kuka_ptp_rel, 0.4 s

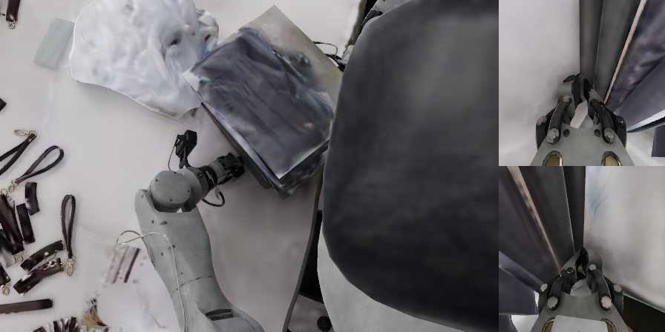R joints -71 5 1 -110 38 -28 -1, 163 -312 16, 44 59 -68, -40 -54 -73, 0. L joints 34 -92 -13 -45 -9 -9 -66, 298 -138 17, -44 -60 -67, -40 -53 75, 0. Camera 217 62 944, 6 -21 -98, -96 -27 0

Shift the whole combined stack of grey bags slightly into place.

R: PTP_REL {A1 0.03, A2 -0.60, A3 0.05, A4 0.31, A5 -0.03, A6 0.28, A7 -0.10}
L: PTP_REL {A1 0.13, A2 -0.38, A3 0.11, A4 0.71, A5 0.10, A6 -0.42, A7 0.15}
